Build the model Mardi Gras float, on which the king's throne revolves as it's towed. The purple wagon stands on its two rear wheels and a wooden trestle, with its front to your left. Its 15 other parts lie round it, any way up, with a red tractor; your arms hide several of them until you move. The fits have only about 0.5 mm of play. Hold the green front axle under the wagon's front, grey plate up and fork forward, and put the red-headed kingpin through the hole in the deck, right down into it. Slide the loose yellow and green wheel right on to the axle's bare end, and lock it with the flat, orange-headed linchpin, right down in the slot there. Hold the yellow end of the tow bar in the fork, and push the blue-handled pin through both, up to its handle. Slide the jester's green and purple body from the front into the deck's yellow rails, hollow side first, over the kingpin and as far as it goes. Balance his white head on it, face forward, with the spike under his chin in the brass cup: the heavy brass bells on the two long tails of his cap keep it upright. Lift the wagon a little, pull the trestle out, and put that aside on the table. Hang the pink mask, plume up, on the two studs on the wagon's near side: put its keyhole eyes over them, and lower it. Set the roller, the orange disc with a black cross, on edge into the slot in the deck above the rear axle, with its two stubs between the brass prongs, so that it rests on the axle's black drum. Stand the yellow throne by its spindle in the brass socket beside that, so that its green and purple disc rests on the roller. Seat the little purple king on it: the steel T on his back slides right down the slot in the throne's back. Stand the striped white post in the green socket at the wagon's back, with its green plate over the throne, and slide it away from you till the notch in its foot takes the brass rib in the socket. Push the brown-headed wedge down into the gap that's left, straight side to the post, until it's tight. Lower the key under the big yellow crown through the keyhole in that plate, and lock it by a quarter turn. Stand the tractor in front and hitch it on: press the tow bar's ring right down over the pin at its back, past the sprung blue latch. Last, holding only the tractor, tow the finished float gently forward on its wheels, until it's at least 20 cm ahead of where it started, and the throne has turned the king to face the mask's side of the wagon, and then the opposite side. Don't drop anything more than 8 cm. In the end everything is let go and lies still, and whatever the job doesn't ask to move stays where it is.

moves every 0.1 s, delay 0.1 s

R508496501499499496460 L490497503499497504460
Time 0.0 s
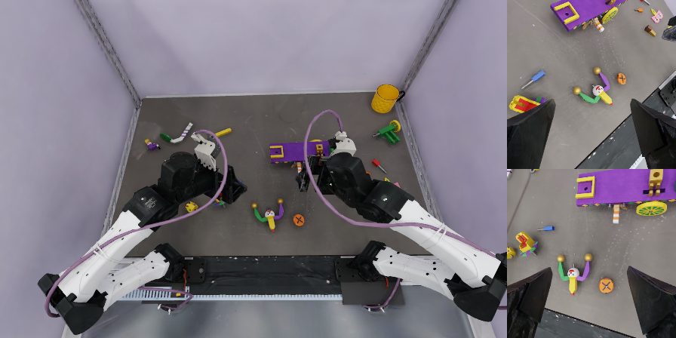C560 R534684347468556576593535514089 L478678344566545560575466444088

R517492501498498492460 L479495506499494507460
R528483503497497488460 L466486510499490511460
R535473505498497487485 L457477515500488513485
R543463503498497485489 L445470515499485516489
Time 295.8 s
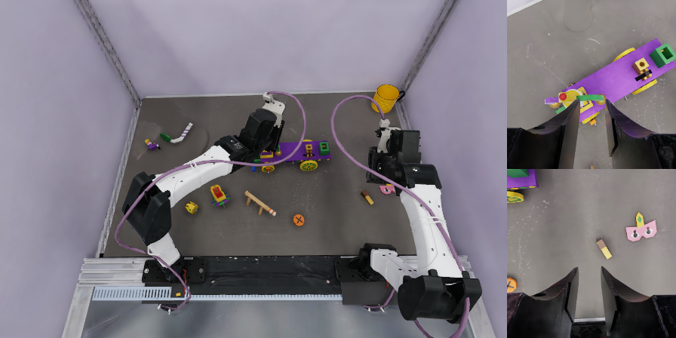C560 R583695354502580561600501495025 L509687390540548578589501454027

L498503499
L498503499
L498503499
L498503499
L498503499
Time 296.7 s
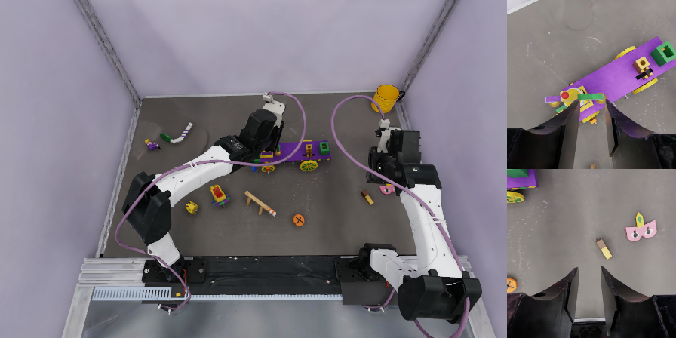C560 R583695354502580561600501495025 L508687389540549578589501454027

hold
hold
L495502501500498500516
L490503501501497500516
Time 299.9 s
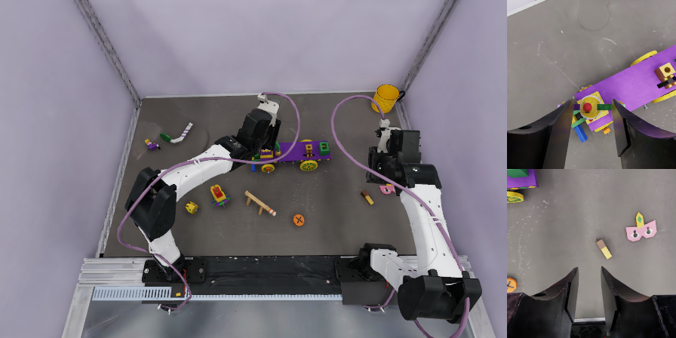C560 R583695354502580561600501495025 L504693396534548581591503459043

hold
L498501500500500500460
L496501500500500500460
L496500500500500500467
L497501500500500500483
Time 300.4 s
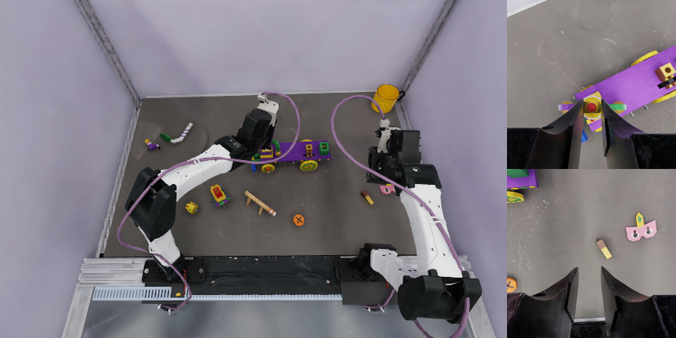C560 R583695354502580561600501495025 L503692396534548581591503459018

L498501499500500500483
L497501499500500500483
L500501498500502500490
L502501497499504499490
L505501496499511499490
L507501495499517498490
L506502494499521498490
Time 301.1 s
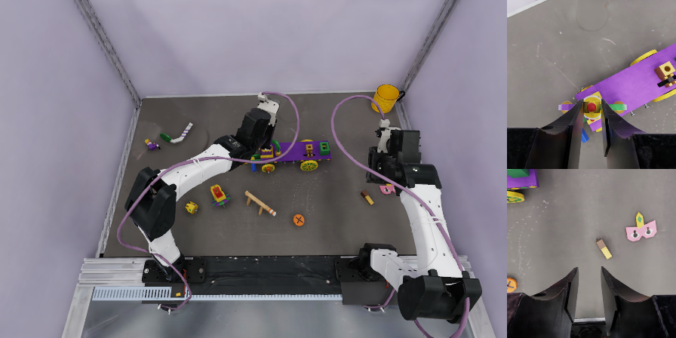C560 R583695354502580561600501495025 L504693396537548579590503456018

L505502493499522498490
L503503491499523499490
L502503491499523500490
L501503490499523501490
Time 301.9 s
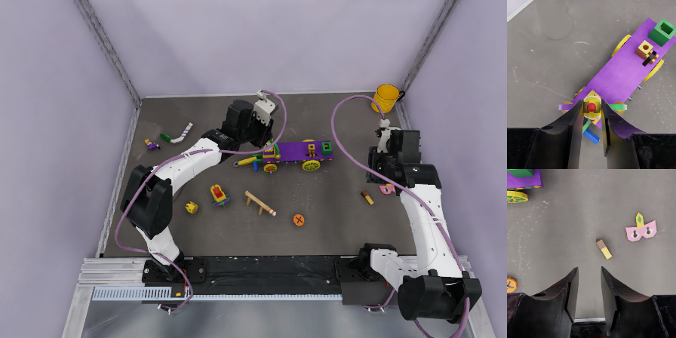C560 R583695354502579561600501495025 L505692396564547561569500428018

L501503489498524502490
L503504489498524501490
L504504488498524501490
L504504488498524501490
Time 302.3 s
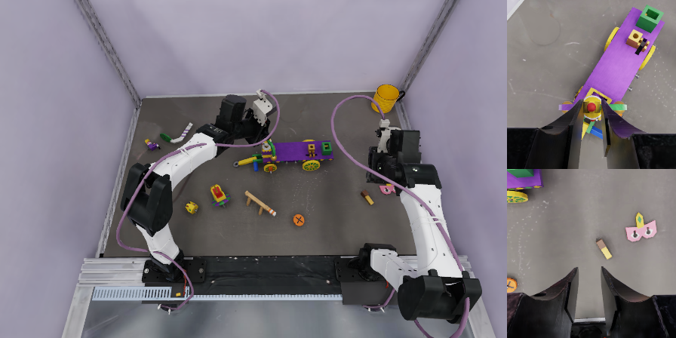C560 R583695354502579561600501495025 L504692395574548547553501415018

L503503487497524501490
L503503487497524501490
L501504486497524500490
L501503485497524500490
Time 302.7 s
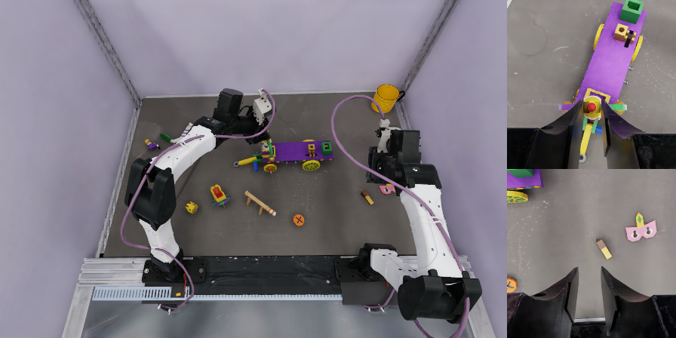C560 R583695354502579561600501495025 L505693395581549532536502407018

L500503485496524500490
L500503486496524500490
L499503486496523500490
L500503491497518499490
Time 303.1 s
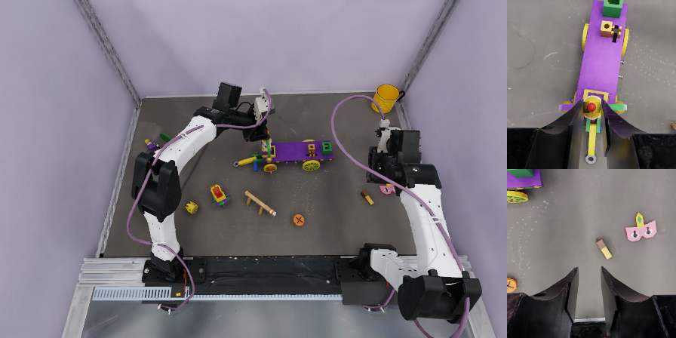C560 R583695354502579561600501495025 L505692395586549516517502401018

L500503497499513499490
L500503497499508499490
L500503497499506499490
L499503497499504499490
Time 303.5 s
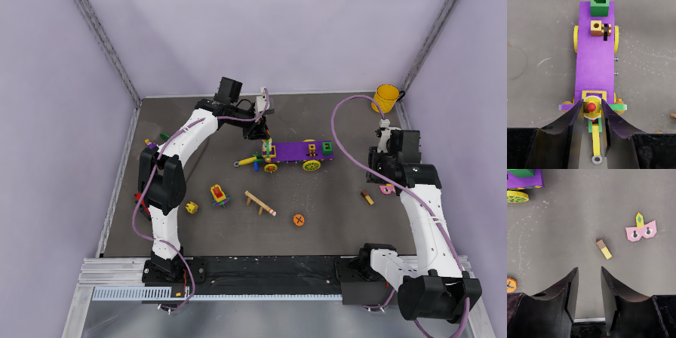C560 R583695354502579561600501495025 L506692395587549506506502400018

L499503498498503500490
L499503498
L499503498
L498503498
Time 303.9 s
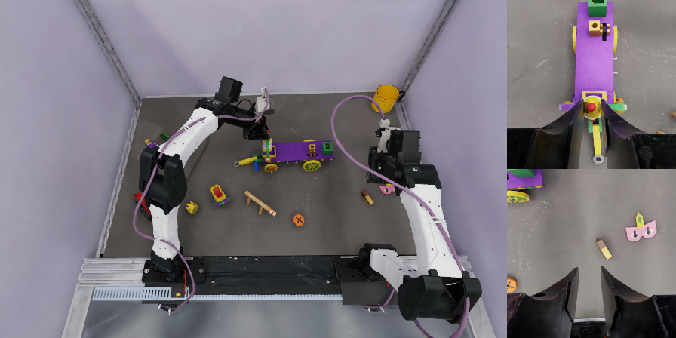C560 R583695354502579561600501495025 L506692395587549505504502400018

L498503498
L499503498
L499503498
L499503498
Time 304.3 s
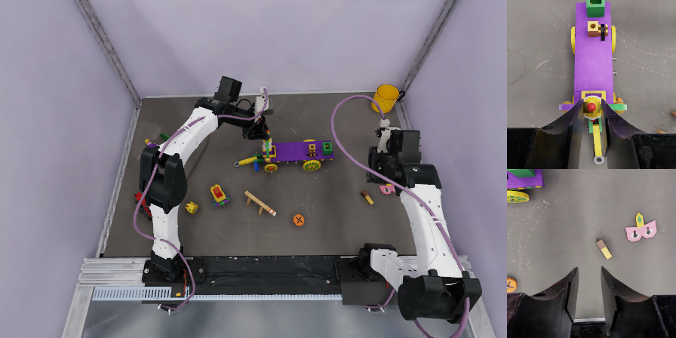C560 R583695354502579561600501495025 L506692394588548503503502400018

L499503498
L499503498
L499503498
L499503498499499500529
L499503499499499500529
L499503499499499500527
L500501498
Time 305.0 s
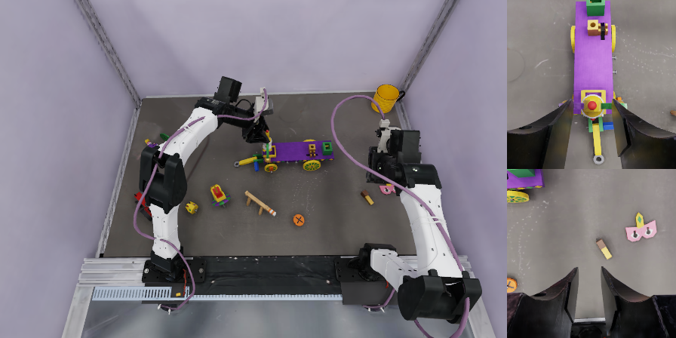C560 R583695354502579561600501495025 L505693394588548503503501400045

L502500498
L502499499
L502496500
L502496499
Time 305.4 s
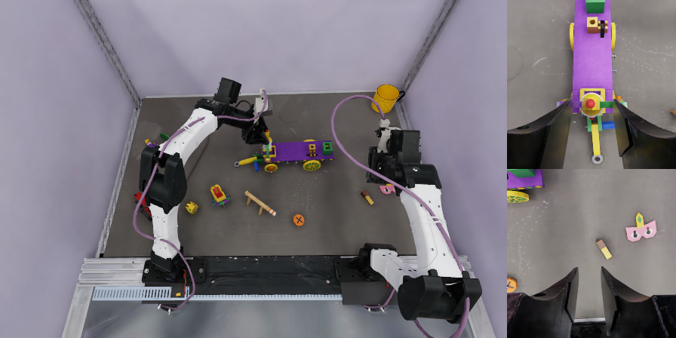C560 R583695354502579561600501495025 L505694394587549503503500400046

L501496499
L501497499
L500497500
L500497499
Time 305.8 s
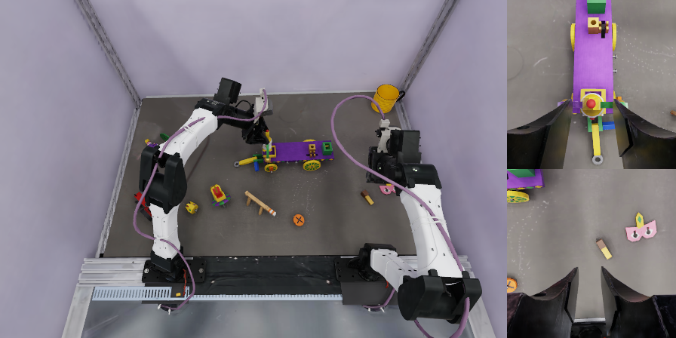C560 R583695354502579561600501495025 L505694395587548503504500400046

L500497499
L500497499
L500497499
L500497499
L500497499
L500497499
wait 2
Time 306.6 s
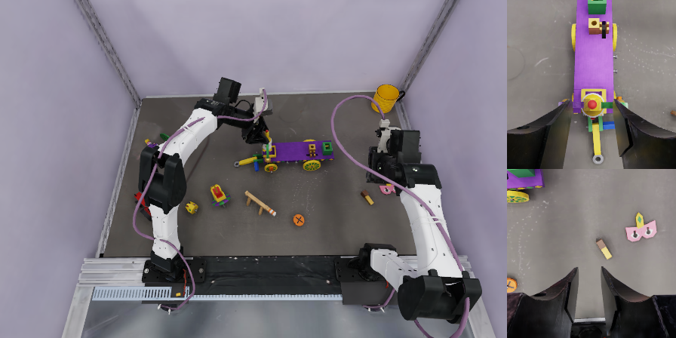C560 R583695354502579561600501495025 L505694395587548504504501400046

hold
hold
R502502501499499499516
R505504502497498498516
R509508505495496497512
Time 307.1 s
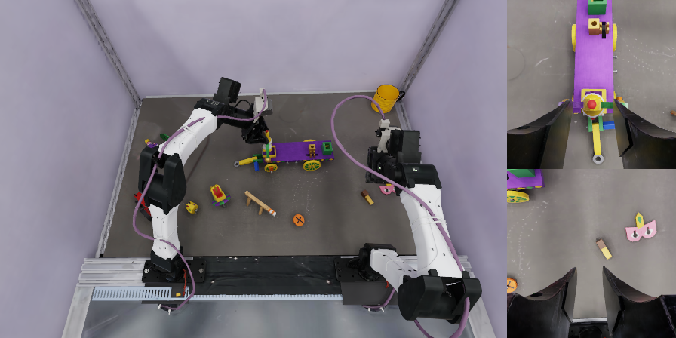C560 R583695354502580560600501495035 L505693395588548504504501400046

R512510507493495495500
R515512510490493494500
R517514512489491494500
R525520514483489493500
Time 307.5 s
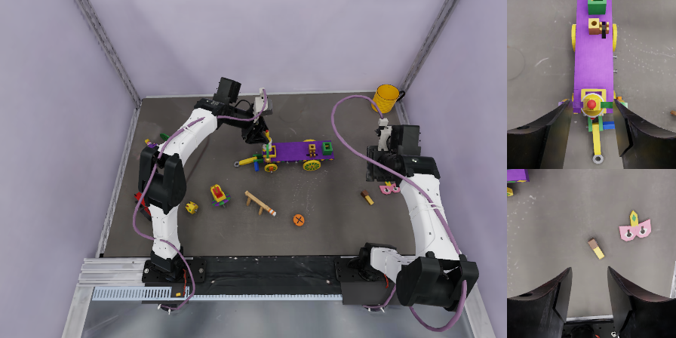C560 R587699356504584553600496497041 L505693395587548504504501400046

R530526514479488493500
R537535518472485496500 L500496500
R542543518467484498500 L499492501501500499500
R540545515467485501500 L497487501503499499500
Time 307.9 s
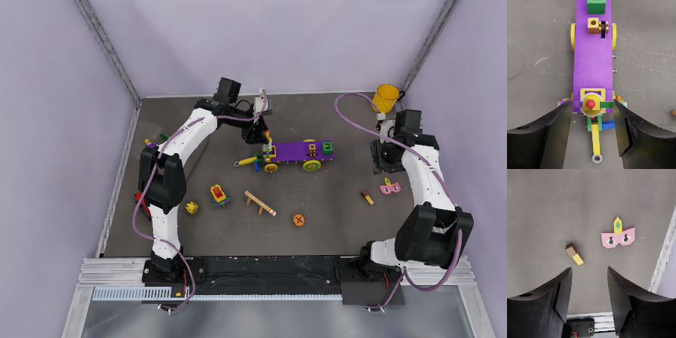C560 R598708364506593536599491506041 L505694394587549504504500400046

R534544509469486504500 L496482502504499499500
R524534503476489505500 L489478501504495500500
R518526501482492505500 L483478501502492502500
R509521495488495504500 L470487497497483507500
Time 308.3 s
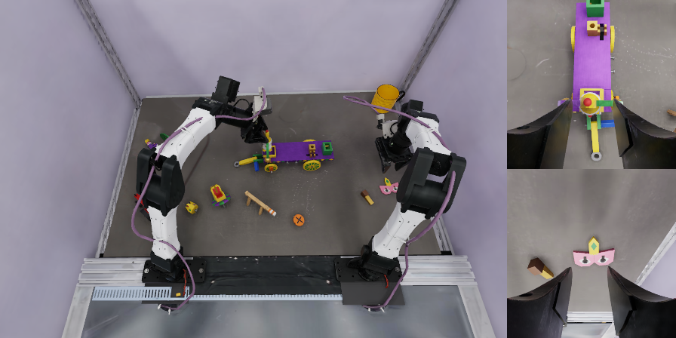C560 R610722373502599511599496517041 L504690393588548505505503400046

R501518491492497503500 L457499493490475511500
R496511487493498503500 L442513486484466516500
R494506487494498503500 L434518482482460518500
R494506486494498503500 L429521477482456518500
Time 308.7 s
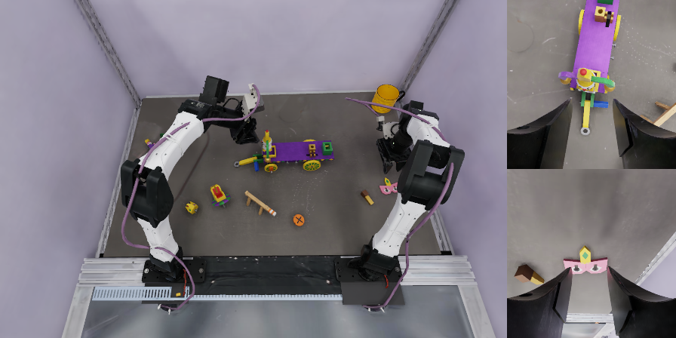C560 R613726374501600507598498519041 L493686389581556519524498403046

R494506486493498503500 L427521473483454518500
R494506486493498503500 L426521471485453516500
R494506486494498503500 L426522470486452516500
R494505486494498503500 L427524468488452514500
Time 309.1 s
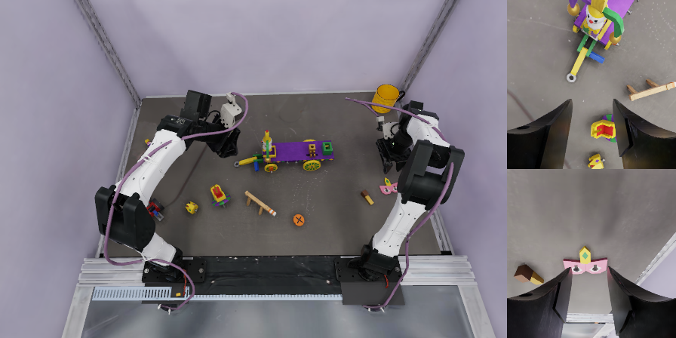C560 R613726374500600507598498519041 L473689378559571538561492421046

R494504487494499502500 L428525467490453514500
R495503489495499502500 L437524470493458512500
R496502492496500502500 L445520474495463510500
R497502494 L457517482497471508500
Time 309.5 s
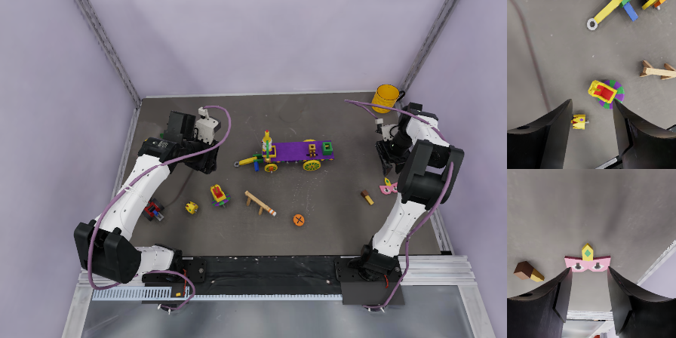C560 R612727372499600503598500520041 L455693366533579551587495451046

R497501497 L465516486497476506500
R498500499 L474513492498483505500
L480511494499487504500
L486509499499491503500
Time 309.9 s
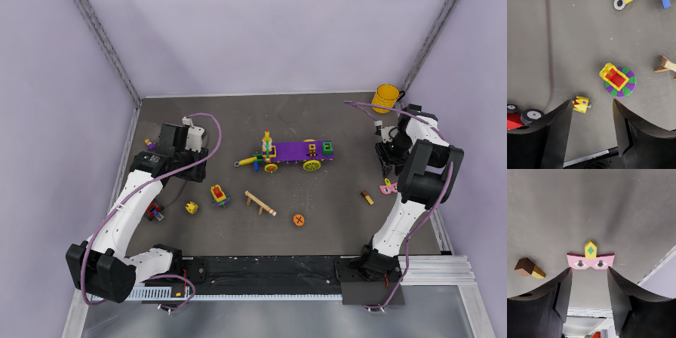C560 R612727370498600501598501520041 L447695360520581555595498468046

L490509501499493503500
L492509503498495503500
L493509504498496503500
L493509504498496503500
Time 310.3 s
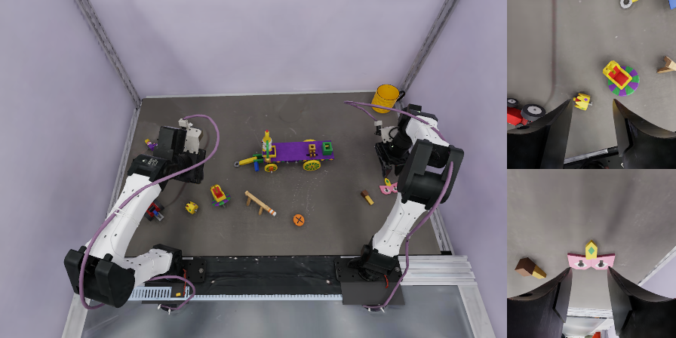C560 R611727370498600501598502520041 L445695359518580557596499472046

L493509504498496503500
L494509503498497502500
L496507503498498501500
L498503503
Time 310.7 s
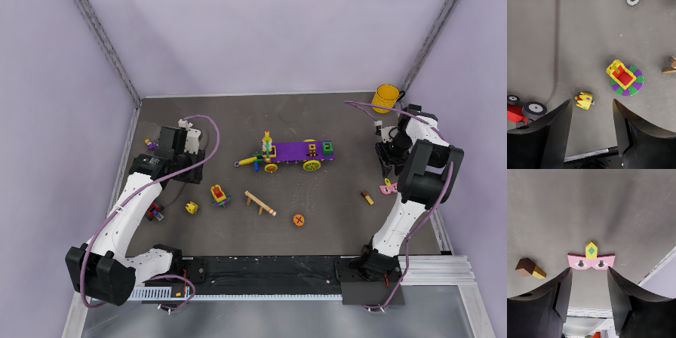C560 R611727370498600501598502520041 L444697359514582555597500474046

L500499503
L501498503
L502497503
L502497502
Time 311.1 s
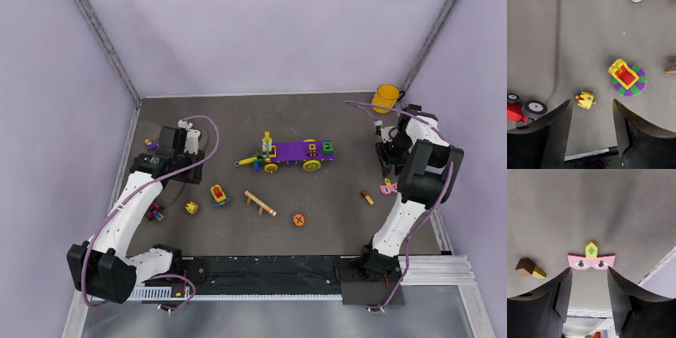C560 R611727370498600501598502520041 L443697360514583555597500475046

L501498502
L501498501
L501498501
hold
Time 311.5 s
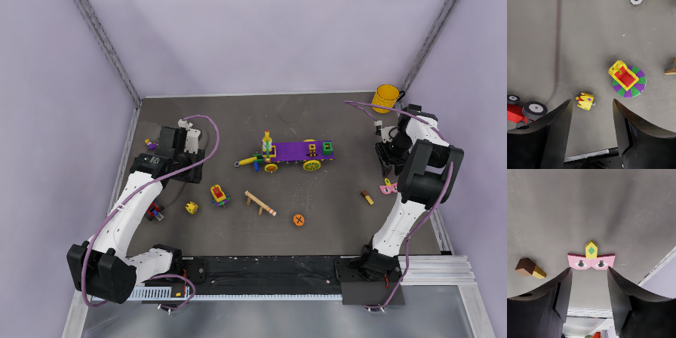C560 R611727370498600501598502520041 L443697360514582555597500475046

hold
R502505502501501498500
R504510502502501497500
R504515502502501497500
R504519501
R503519501
R503520501
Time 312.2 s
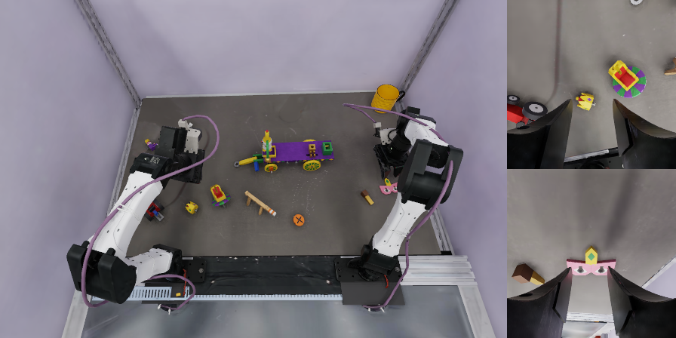C560 R611730370498600502598501520041 L443697360514582555597500475046

R502519498499501499500
R502517496498501499500
R502512497
R501508498
